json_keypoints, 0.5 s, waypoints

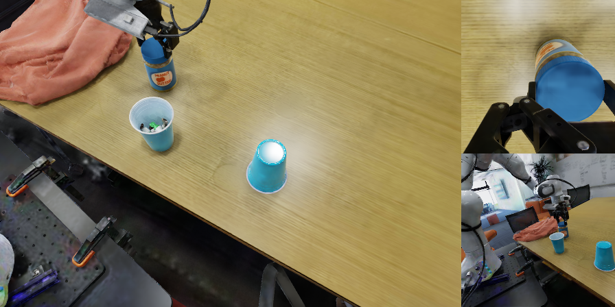R 564 109 125, -1 -1 -100, -17 99 -1, 71. Camera 212 -421 772, 34 29 -89, 64 -77 -1
{"arm": {"points": [565.1, 110.2, 244.5, 571.3, 63.7, 125.1, 555.8, 153.5, 124.1]}}

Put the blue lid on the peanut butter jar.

{"arm": {"points": [559.4, 107.6, 240.8, 568.6, 54.6, 120.8, 549.1, 160.4, 120.8]}}
